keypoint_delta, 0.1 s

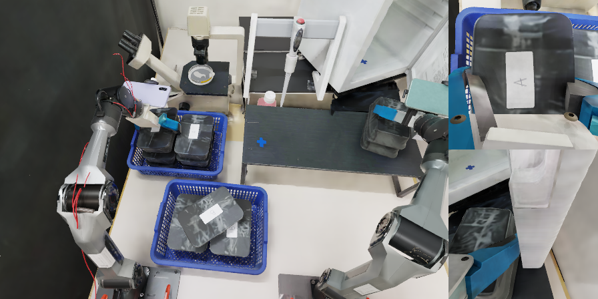R 539 660 540, 26 59 76, 94 1 -33, 108. L -228 759 566, 21 88 43, 98 -18 -10, 119. Camera 915, 0 85 53, 100 0 0

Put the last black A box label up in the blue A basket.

R501501503494499501503500498 L499502500482506499516498496
